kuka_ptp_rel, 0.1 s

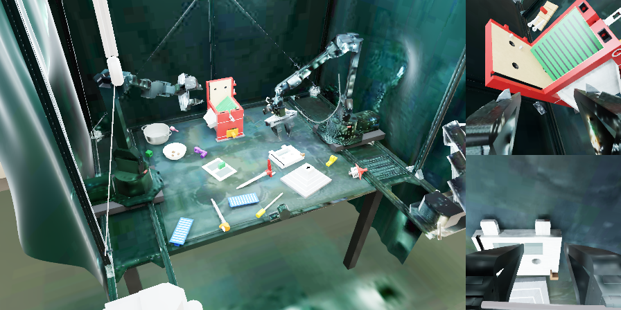R joints -20 2 39 16 57 50, 41 -198 63, -25 -5 -97, 19 -98 0, 40. L joints 54 -3 36 -90 36 158, 276 109 209, 16 -89 -43, -73 18 -66, 55. Camera -1021 484 936, 73 -30 -62, -38 -93 0

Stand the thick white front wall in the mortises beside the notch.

R: PTP_REL {A1 0.00, A2 -0.06, A3 0.04, A4 0.00, A5 0.02, A6 0.01}
R: GRIP(40.9)
